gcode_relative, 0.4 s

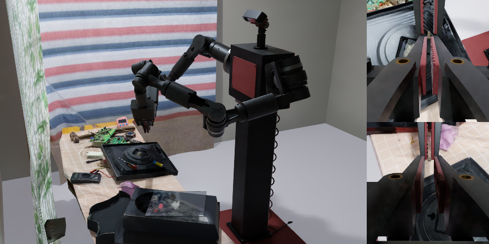R 499 -17 211, 26 72 -64, 94 -34 -1, 10. L 511 15 208, -22 -61 -76, -94 34 -1, 4. Camera 936 1676 867, -32 -88 -34, -94 34 0

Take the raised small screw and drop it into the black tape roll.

T1 G91 G1 X0.6 Y0.8 Z-1.4 A0.0 B0.0 C0.0 S12.4
T2 G91 G1 X0.7 Y1.0 Z-0.3 A0.1 B0.0 C0.1 S0.0
